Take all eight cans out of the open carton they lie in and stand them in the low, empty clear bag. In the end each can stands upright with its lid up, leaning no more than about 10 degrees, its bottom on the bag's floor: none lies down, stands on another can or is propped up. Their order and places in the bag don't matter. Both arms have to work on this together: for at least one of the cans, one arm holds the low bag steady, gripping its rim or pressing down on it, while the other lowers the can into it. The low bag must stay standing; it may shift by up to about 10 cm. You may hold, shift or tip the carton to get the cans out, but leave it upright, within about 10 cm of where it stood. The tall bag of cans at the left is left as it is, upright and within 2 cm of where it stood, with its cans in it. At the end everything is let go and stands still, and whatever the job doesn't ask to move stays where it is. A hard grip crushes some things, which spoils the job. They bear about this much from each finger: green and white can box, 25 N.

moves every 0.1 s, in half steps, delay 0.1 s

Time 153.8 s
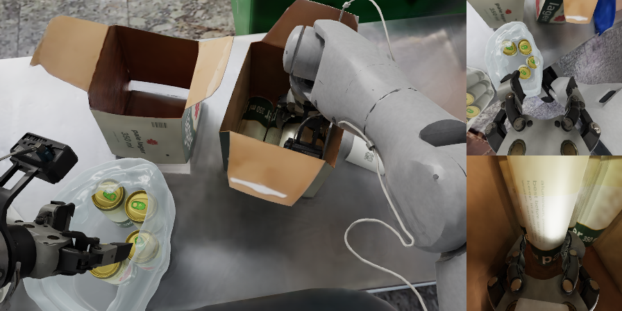C569 R534713347502600500404502529073e556611282 L458648279546584529586466462086e398573191

R496502498500500500473
R498502500500500500484
R498502500500500500485
R498502498500500500485
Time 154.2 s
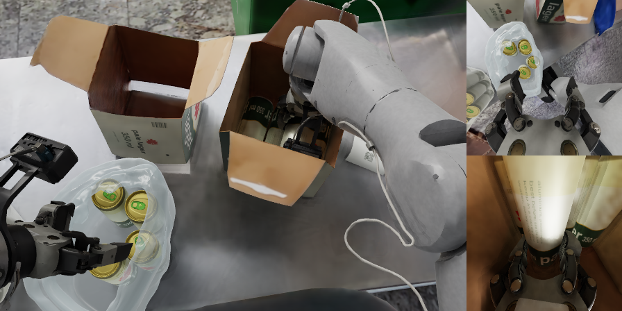C569 R534713347502600500404502529061e556611282 L458648279546584529586466462086e398573191

R498502498500500500485
R500502504
R501500508
R504502506
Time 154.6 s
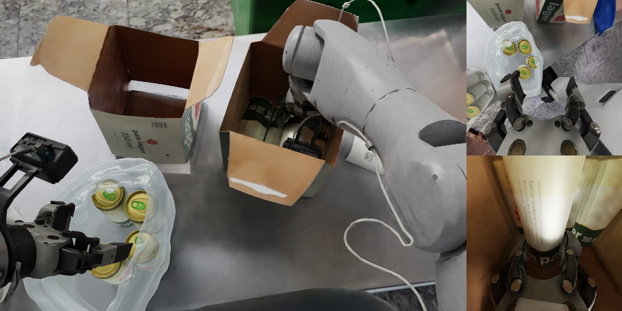C569 R534713347501600499404502529061e556611282 L458648279546584529586466462086e398573191

R506502504
R506500502500500498514
R506500502500500498514
R504500502500500500510
